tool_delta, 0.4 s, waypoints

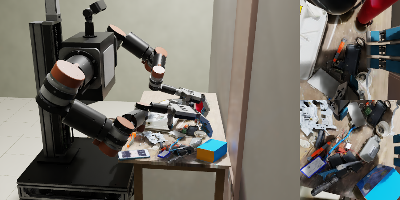R 163 779 1690, -19 98 6, -94 -20 29, 140, tips -101 -34 149, -162 -198 129, -135 -219 124, -105 -236 123. L 243 784 1844, -16 99 -7, 89 17 41, 36, tips -101 64 136, -98 114 134, -72 129 133, -42 139 125. Camera 864, 0 34 94, 100 0 0

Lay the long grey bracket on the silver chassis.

R511522499500498501501t500500500i500500500m500499500r500499500 L503479498499499502504t500501500i500500500m500499500r500499500
